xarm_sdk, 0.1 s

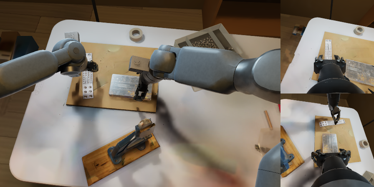R 565 24 46, 18 33 -93, 98 -7 17, 103. L 628 232 38, 34 6 -94, 17 -99 0, 66. Camera 121 -19 925, 43 2 -90, 5 -100 0
right.set_servo_cartesian([565.4, 24.4, 45.9, 169.7, -19.8, 89.3])
right.set_gripper_position(845)
left.set_servo_cartesian([627.6, 232.2, 37.5, 180.0, -20.3, 9.5])
left.set_gripper_position(540)

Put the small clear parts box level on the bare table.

right.set_servo_cartesian([564.4, 26.2, 42.0, 169.6, -19.5, 89.9])
right.set_gripper_position(850)
left.set_servo_cartesian([627.7, 232.6, 32.4, 180.1, -20.2, 9.4])
left.set_gripper_position(530)
